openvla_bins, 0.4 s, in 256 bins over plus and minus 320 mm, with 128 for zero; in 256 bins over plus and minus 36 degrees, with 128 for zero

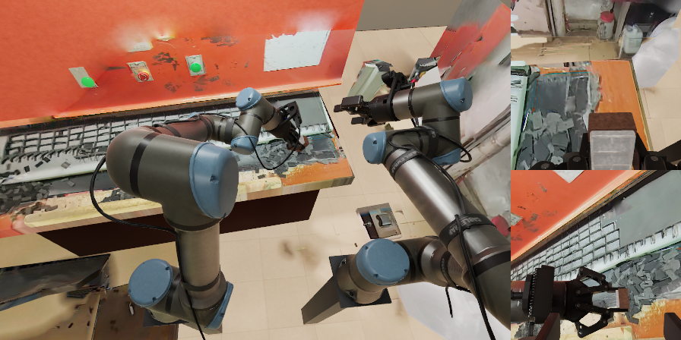R 276 -172 862, -58 -2 82, 77 31 55, 87. L 170 -100 1034, 65 37 66, 10 82 -56, 36. Camera 967, -1 -56 -83

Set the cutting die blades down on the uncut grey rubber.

122 130 135 127 109 143 255 123 122 124 130 150 114 0
